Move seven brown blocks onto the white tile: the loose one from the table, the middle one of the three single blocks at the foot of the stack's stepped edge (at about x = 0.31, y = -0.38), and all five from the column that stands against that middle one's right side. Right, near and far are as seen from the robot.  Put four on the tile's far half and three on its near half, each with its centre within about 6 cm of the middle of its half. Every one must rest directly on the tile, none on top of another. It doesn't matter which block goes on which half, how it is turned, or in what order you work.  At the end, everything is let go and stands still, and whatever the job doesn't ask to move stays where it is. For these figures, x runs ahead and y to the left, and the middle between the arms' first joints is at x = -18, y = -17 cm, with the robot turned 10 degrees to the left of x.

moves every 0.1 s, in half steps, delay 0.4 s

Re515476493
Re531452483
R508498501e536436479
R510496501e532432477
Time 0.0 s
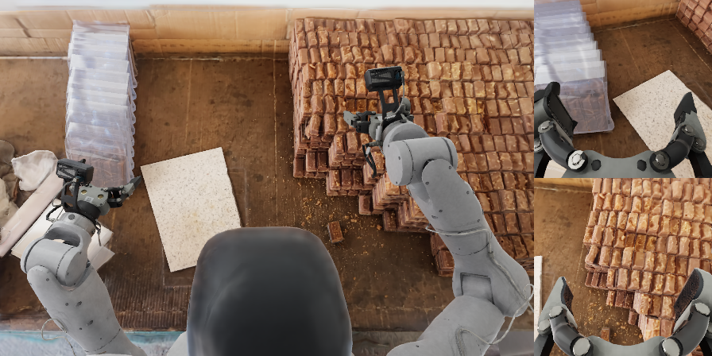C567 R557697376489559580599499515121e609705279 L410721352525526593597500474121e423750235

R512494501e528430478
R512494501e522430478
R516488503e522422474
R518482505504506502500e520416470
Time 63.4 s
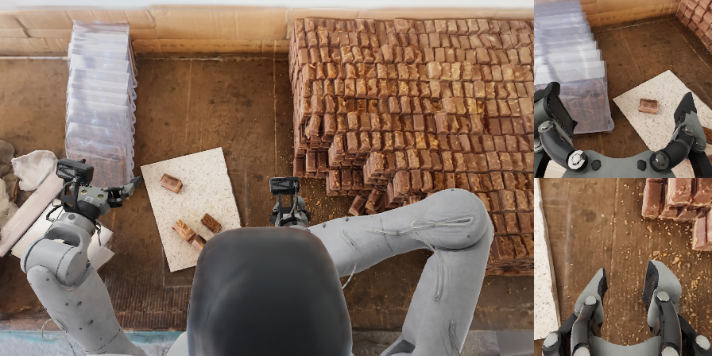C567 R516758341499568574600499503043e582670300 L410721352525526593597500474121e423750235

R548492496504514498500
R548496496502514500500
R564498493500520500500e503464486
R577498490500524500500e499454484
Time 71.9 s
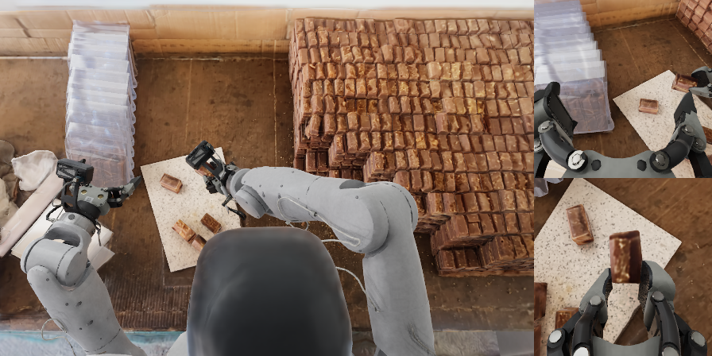C567 R456757364441567545560499580031e541662301 L410721352525526593597500474121e423750235

R459534517500486500490
R475524512500492500490e486556501
R489526507e496548502
R490526503
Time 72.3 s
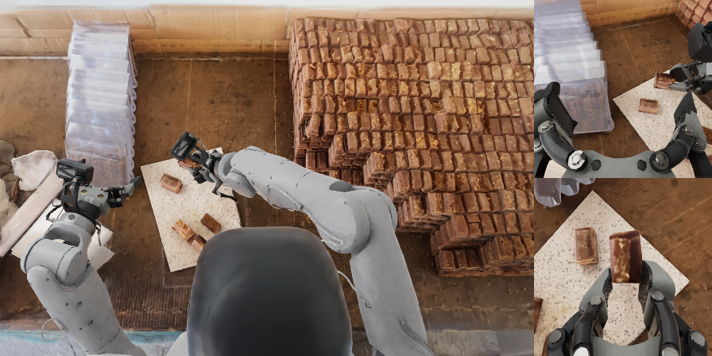C567 R445760370434567535546499589031e536674303 L410721352525526593597500474121e423750235

R494526504498498500490
R494522500
R496520502
R496518500
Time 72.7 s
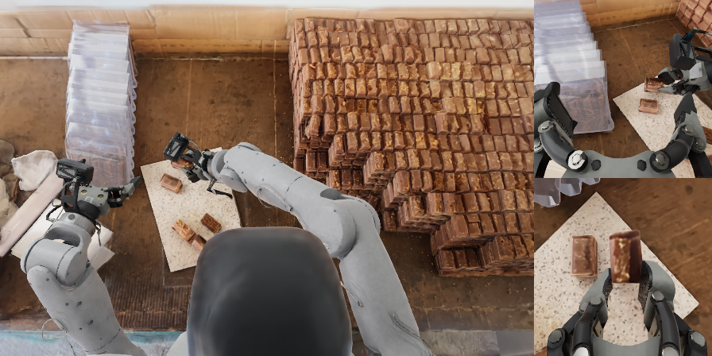C567 R442764371433567533543498590031e533683303 L410721352525526593597500474121e423750235

R496518500e502528498
R496518500e504530498
R498514502
R500508502
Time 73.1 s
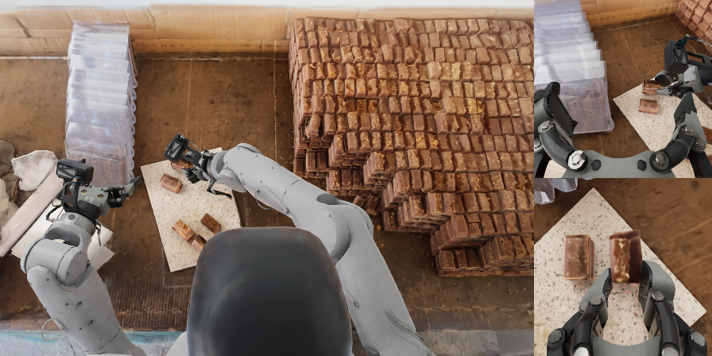C567 R441768372433567532542499591031e531688302 L410721352525526593597500474121e423750235

hold
hold
hold
hold
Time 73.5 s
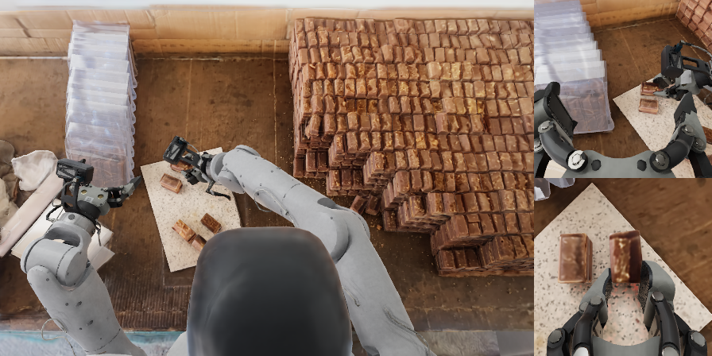C567 R440770372433567532542499591031e531692301 L410721352525526593597500474121e423750235

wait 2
R502502498500500500517
R502502498500500500517
R500500500500500500513
R500496506
R500498504
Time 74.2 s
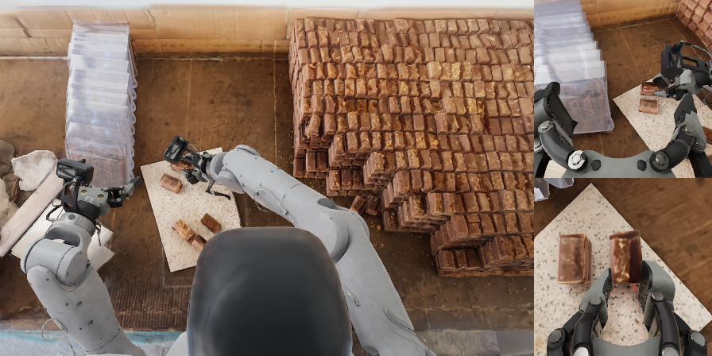C567 R440771372433567532542499591033e531692301 L410721352525526593597500474121e423750235

hold
hold
R509476493
R519454490
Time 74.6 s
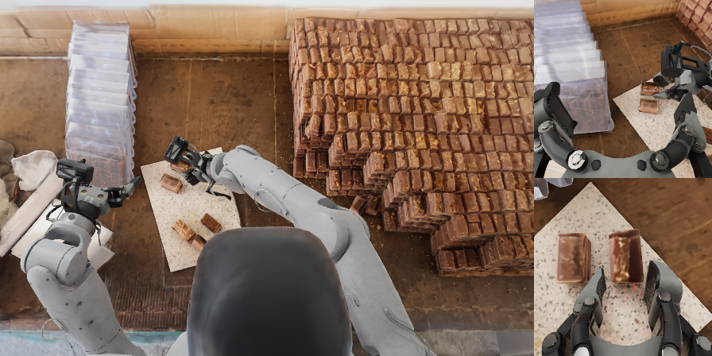C567 R440771372433567532542499591046e531692302 L410721352525526593597500474121e423750235

R543430488502508502500
R561424483502516502500
R570448472500524500500
R572474474502530500500e577452504
R552494474500522500500e556480503
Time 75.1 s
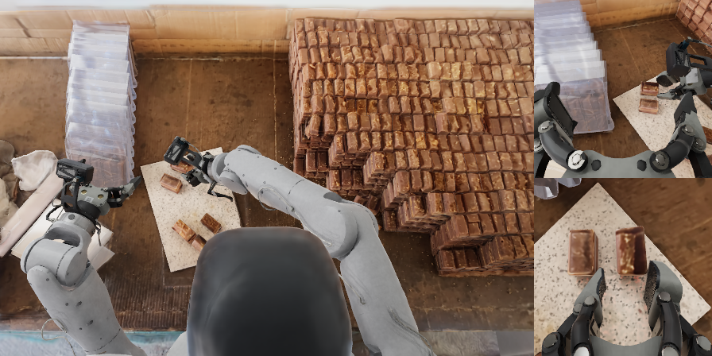C567 R444764370434567534544499590046e538684303 L410721352525526593597500474121e423750235

R548494474498522502500
R558492473500530502500
R550494476500524502500
R548496474500522502500
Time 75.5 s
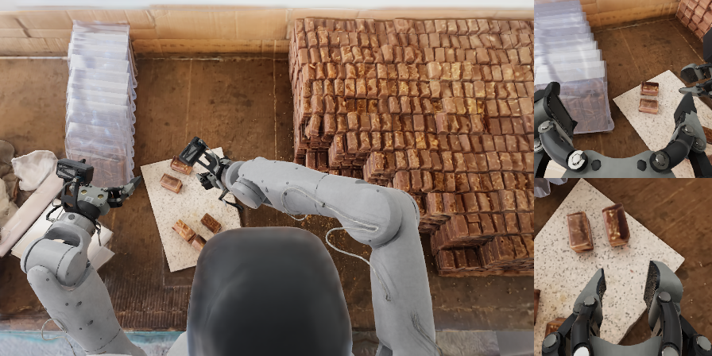C567 R457759365441567545559498581046e551671305 L410721352525526593597500474121e423750235

R560494475502530502500
R548496476500522500500
R548496474498522502500
R560494475500530502500
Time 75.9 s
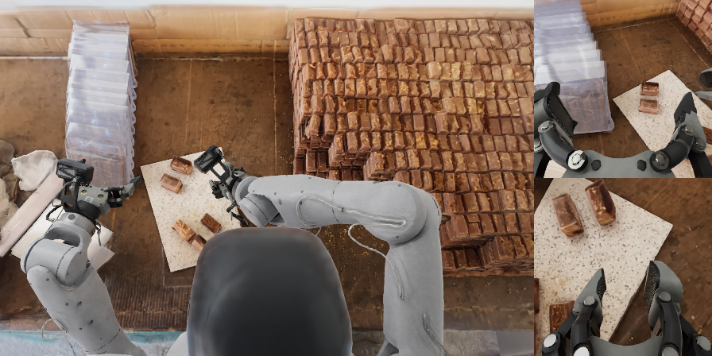C567 R467758360450566556573498568046e559669305 L410721352525526593597500474121e423750235

R548500476500524502500
R546500472498524502500
R560500471500530500500
R548502474498522502500e518502497
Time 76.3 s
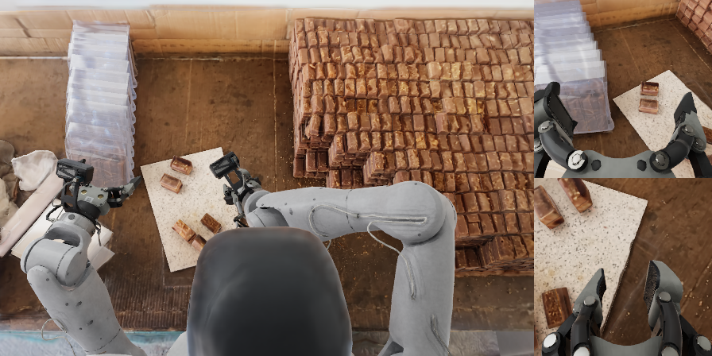C567 R479758355462566565585497552046e566670304 L410721352525526593597500474121e423750235

R548504472498522502500e516502497
R562496475502528498500
R548500474500524500500
R548502478500522500500e502488498
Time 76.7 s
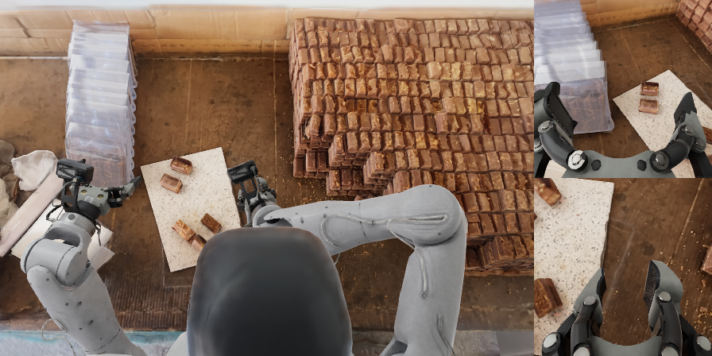C567 R489758350473566570593499537046e573674304 L410721352525526593597500474121e423750235

R562504477500528500500
R555500482502522500500
R555506480500522500500e506490498
R565506479500528500500e498480498
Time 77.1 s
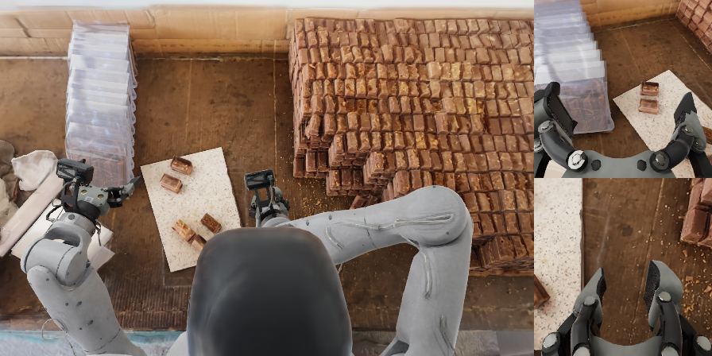C567 R500758346487565575598498519046e575674303 L410721352525526593597500474121e423750235

R559502485502522498500
R559504485502522500500
R569508486500528500500e494472496
R565510485498526500500e482462497
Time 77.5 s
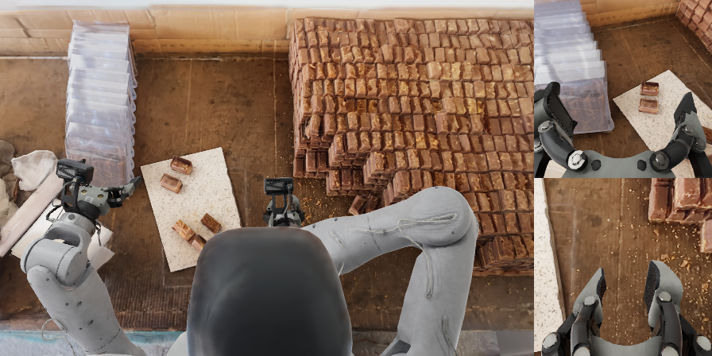C567 R512759341501565576600499499046e576673303 L410721352525526593597500474121e423750235

R564502493504522498500
R569506490504524498500
R569512488500526498500e492476497
R569514486498526500500e486466495
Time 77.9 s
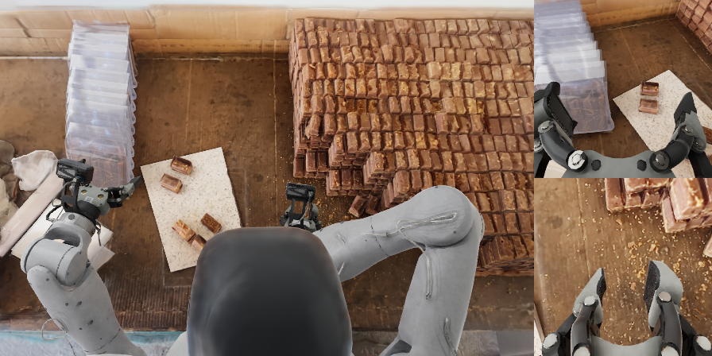C567 R525761338514565574598499482046e576670302 L410721352525526593597500474121e423750235

R569506490502524498500
R569506490502524498500
R542504495500514500500e484474497
R532508499500508500500e472466496
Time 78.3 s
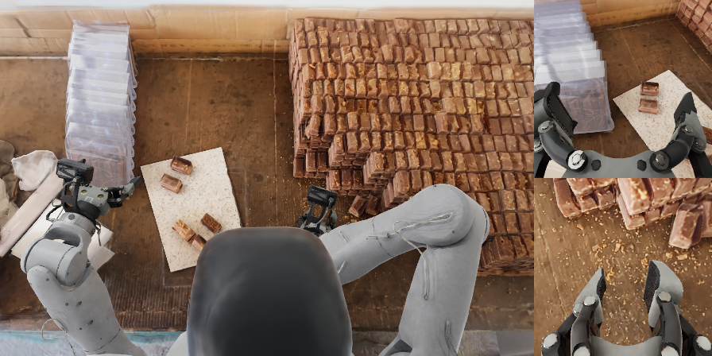C567 R538763336528565571593499464046e576667302 L410721352525526593597500474121e423750235

R533504507502504498500
R537506507502506498500
R531506508502506500500e484482497
R525504506500506500500e474476498
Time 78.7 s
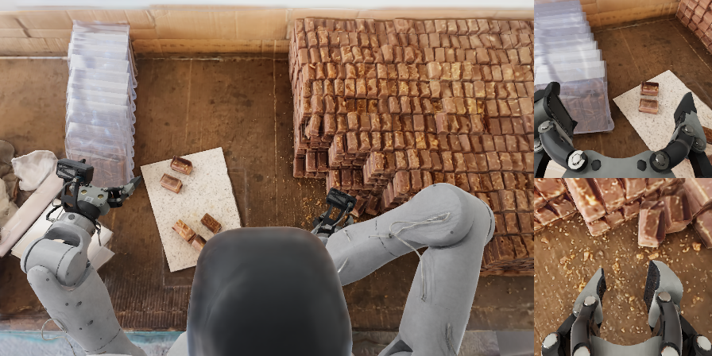C567 R548765334535565568589500454046e575663301 L410721352525526593597500474121e423750235

R519500509
R517500509
R516502505502504500500e482488499
R518502505e478486500
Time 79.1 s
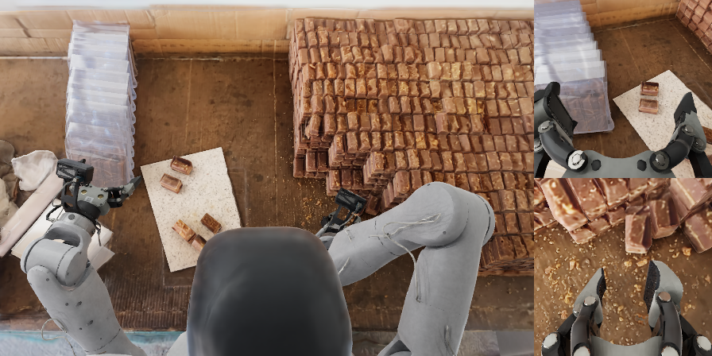C567 R554766335538565566587499451046e572660300 L410721352525526593597500474121e423750235

R515500507
R510498505
R504498504
R502498504e488494499
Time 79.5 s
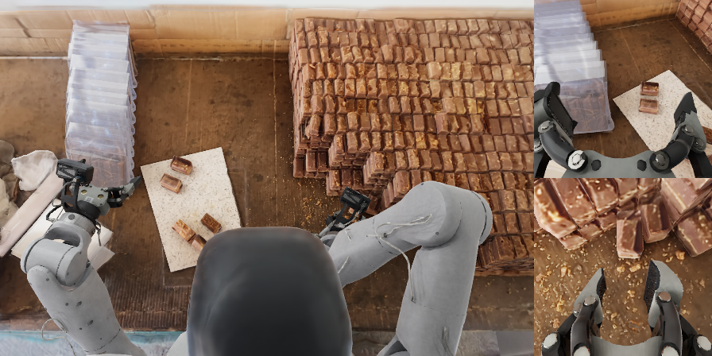C567 R556767335539564566586500449046e570658300 L410721352525526593597500474121e423750235

Re488494499
R502498504
R500498502
hold
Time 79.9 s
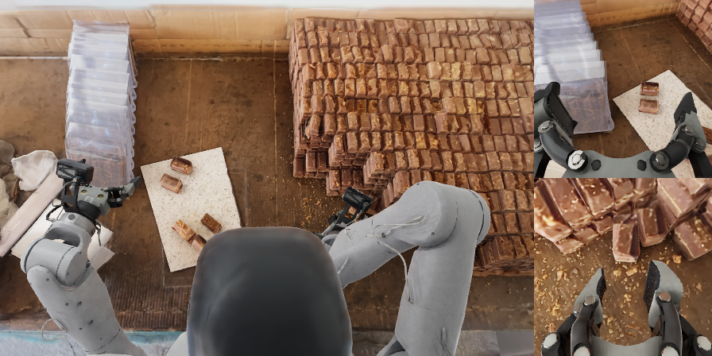C567 R558767336539564566586499449046e568657300 L410721352525526593597500474121e423750235

hold
hold
hold
R507510513500504500500
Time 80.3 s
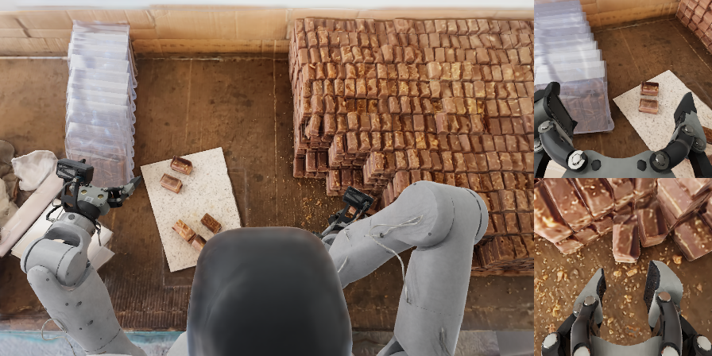C567 R558767336540564566586499449046e567656300 L410721352525526593597500474121e423750235

R514522527
R518528525498504498500
R518524519
R511518513500504500500
R507514507500506500500e486506505
R504510504498506500500e484502503
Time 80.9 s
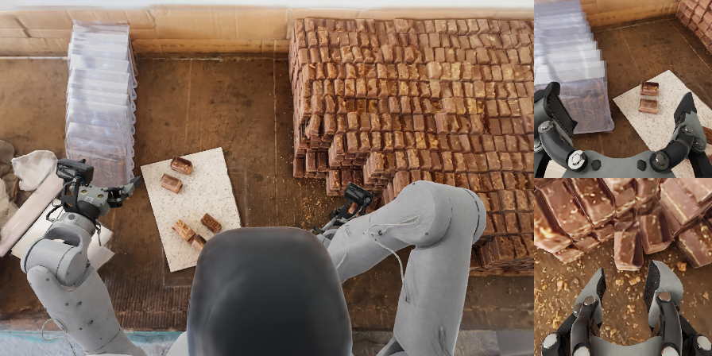C567 R560770340541564565585499447046e567658301 L410721352525526593597500474121e423750235

R500504504500506500500
R500502504500508500500
R496504502500508500500
R496504502500508500500
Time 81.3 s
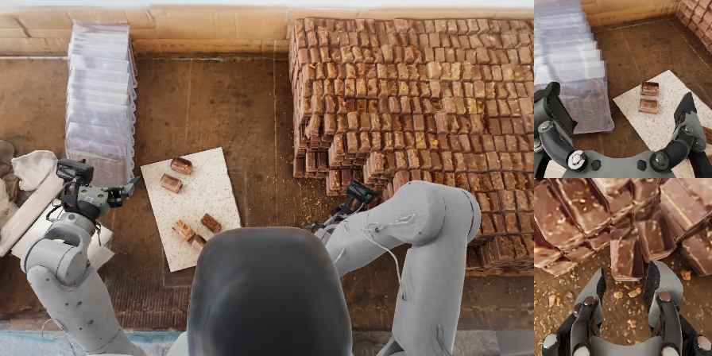C567 R561772343543564564583499444046e566660302 L410721352525526593597500474121e423750235

R496504502498506500500
R498502502498504500472
R498502500500500500472
R498504498500500500481
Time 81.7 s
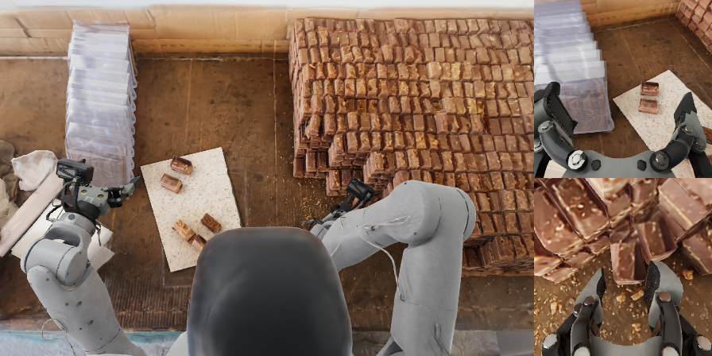C567 R561772343547564561579499439046e565660302 L410721352525526593597500474121e423750235

R498504498500500500483
R498504498500500500483
R498504498500500500483
R496490494
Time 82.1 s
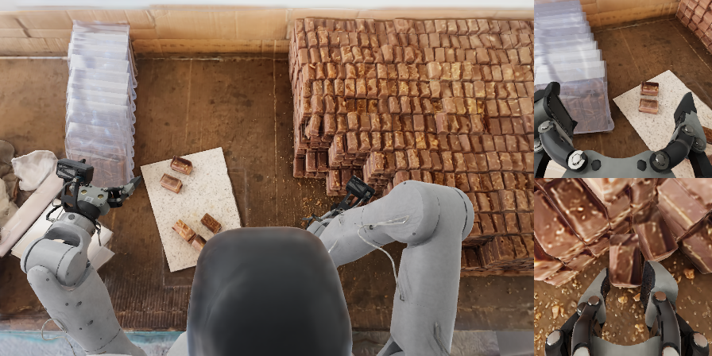C567 R561772344549564560578499438036e564661302 L410721352525526593597500474121e423750235

R495476490
R486462479
R479456470e483456483
R482474479e481468489
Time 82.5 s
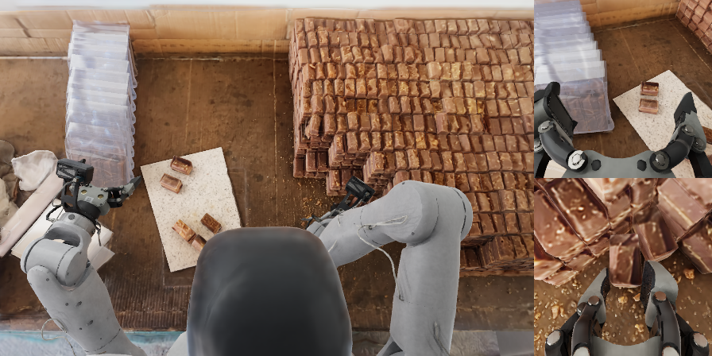C567 R561772343549563560578499438036e564660302 L410721352525526593597500474121e423750235

R492488497
hold
hold
hold
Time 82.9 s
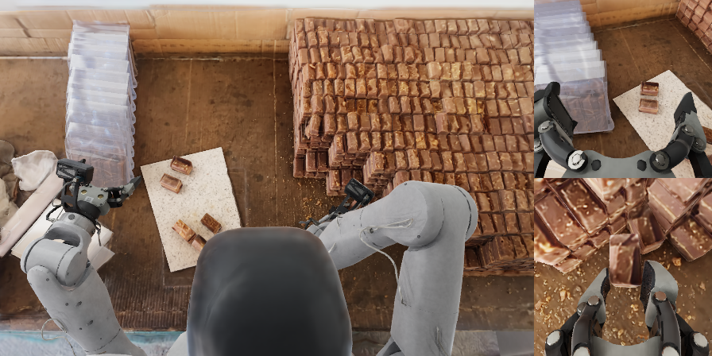C567 R559766339549564559578499437036e563656300 L410721352525526593597500474121e423750235

hold
R480496500500492500490
R460492501500484500490
R438488505498474500490
R428486506498470500490
R440486505500476500490
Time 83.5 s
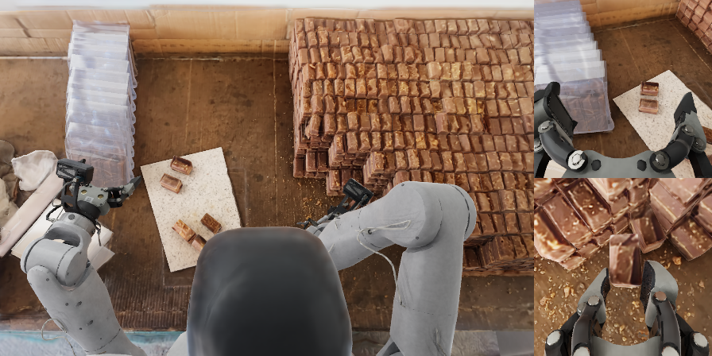C567 R557765339548563561579499439036e561654300 L410721352525526593597500474121e423750235

R440488505500476500490e469484492
R432486505500472500490e469484490
R438486505502474500490
R438486505502474500490
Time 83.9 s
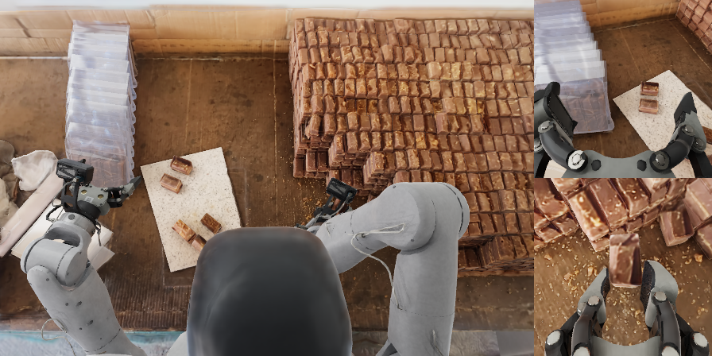C567 R545763340536564568588499453036e557652299 L410721352525526593597500474121e423750235

R430486504500472500490
R440488505500476500490
R440488505500474500490
R432488507500470500490
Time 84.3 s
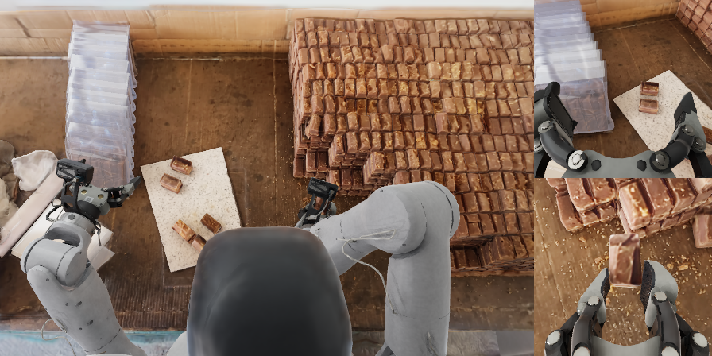C567 R534761341525564573595499468036e553649298 L410721352525526593597500474121e423750235

R444488506502476500490
R445490508502476500490
R433490509500470500490
R448490508500478500490
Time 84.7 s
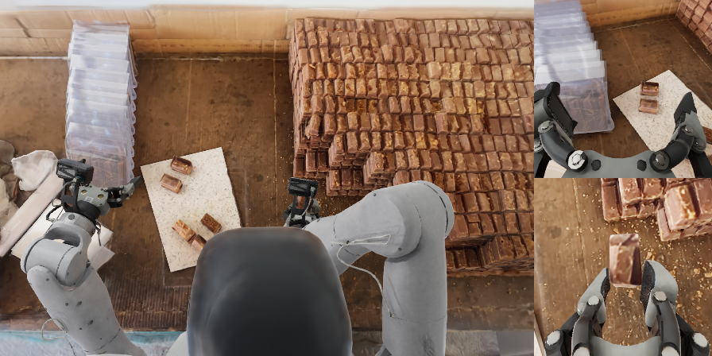C567 R520759342508564576599499490036e550647296 L410721352525526593597500474121e423750235

R449492510502478500490
R433494511502468500490e500504502
R452494508502478500490e506506504
R456498508500480500490
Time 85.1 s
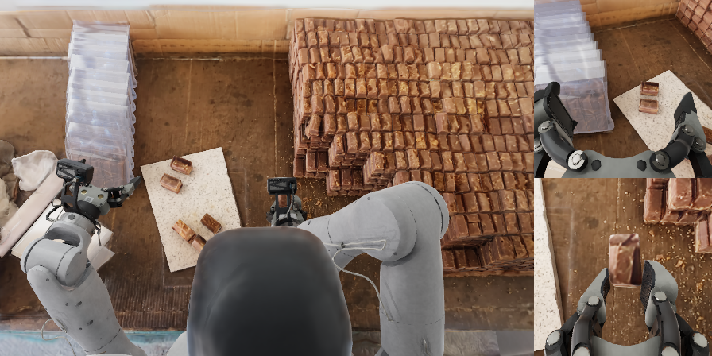C567 R509757343495565576600499507036e548646295 L410721352525526593597500474121e423750235

R439500509500468500490
R429500516500464500490
R433500517502464500490
R433498517502464500490e499512508
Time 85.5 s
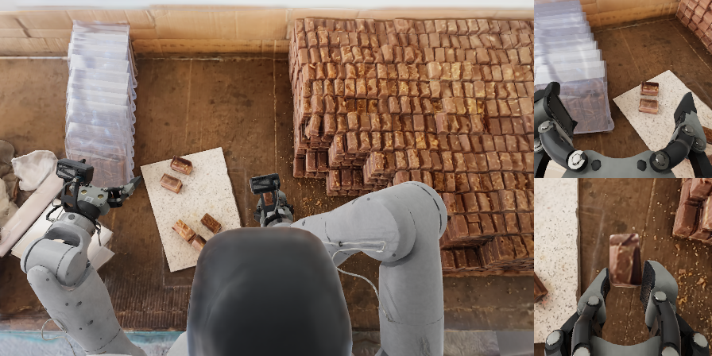C567 R498756344482564574597499525036e546646295 L410721352525526593597500474121e423750235

R435500515502464500490e503516510
R433502517500466502490
R433504515500466500490
R433502515502464500490
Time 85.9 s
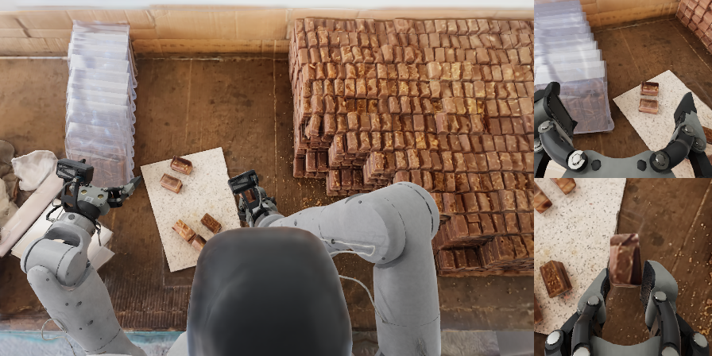C567 R483757346462564566586498551036e544647295 L410721352525526593597500474121e423750235

R431502516502464500490e499530516
R433504517502464500490e504538520
R431502516498466502490
R441518517500472500490
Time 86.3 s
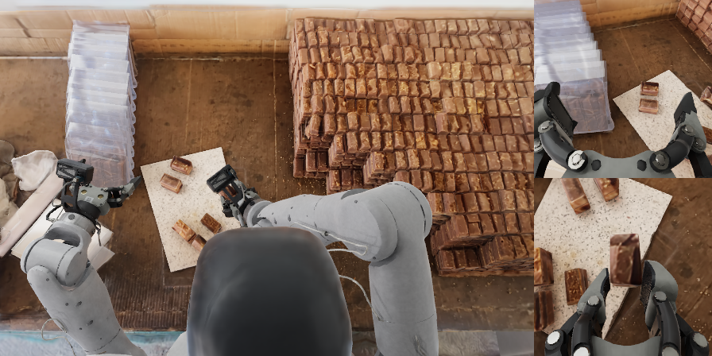C567 R469757348445564554570499572036e542650296 L410721352525526593597500474121e423750235

R453530514502478500490e492556521
R464536507500484500490e500558522
R478518506498494502490
R488518505
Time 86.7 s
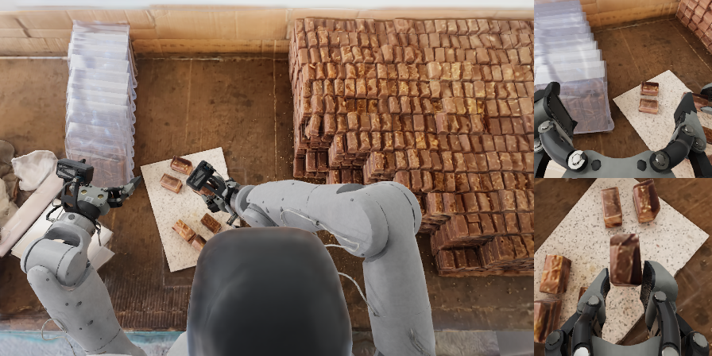C567 R456758351434564539550499587036e541657299 L410721352525526593597500474121e423750235

R490522503
R492526501500498500490e511536513
R494522502e517536513
R494516504
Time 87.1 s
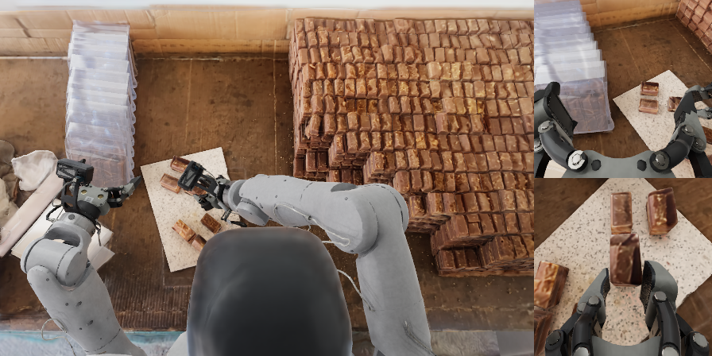C567 R451763352432564534544498590036e540664302 L410721352525526593597500474121e423750235

R496514504
R496514502500500502490
R494516502
R496514502e511524507
